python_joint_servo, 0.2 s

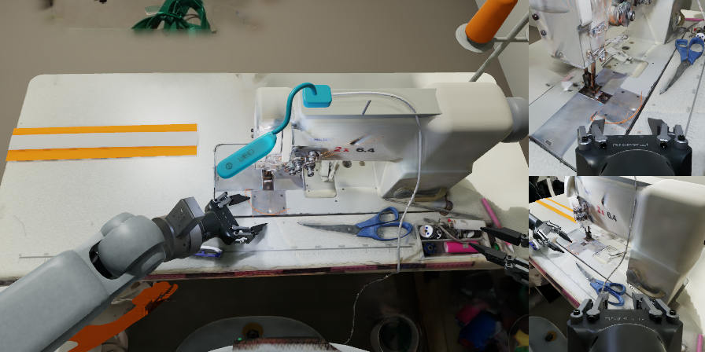R joints -127 57 83 118 24 -12 -66, 241 -375 167, 58 53 -62, 67 -74 0, 36. L joints 70 -47 11 -109 -21 25 14, 355 -4 9, 40 -69 -61, -87 -50 0, 68. Camera 99 26 756, 41 -6 -91, -5 -100 5
right.servo_j([-2.218, 0.991, 1.444, 2.055, 0.415, -0.205, -1.146])
right.gripper.move(0.036)
left.servo_j([1.230, -0.815, 0.198, -1.907, -0.367, 0.442, 0.246])
left.gripper.move(0.068)

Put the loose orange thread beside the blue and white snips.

left.servo_j([1.227, -0.821, 0.204, -1.893, -0.362, 0.435, 0.246])
